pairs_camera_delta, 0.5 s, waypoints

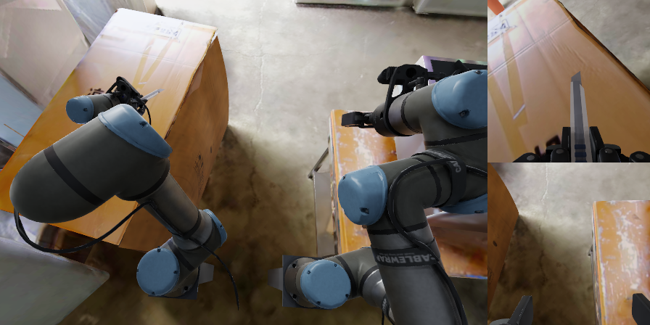R 307 -97 630, 3 -6 100, 100 7 -3, 88. L -404 -249 983, 21 -33 92, 69 71 10, 20. Camera 1052, 2 -41 -91

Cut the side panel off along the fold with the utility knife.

L: position x=+90 y=-161 z=+37 rotation rx=-3.7 ry=-21.5 rz=+23.8 grip=-20
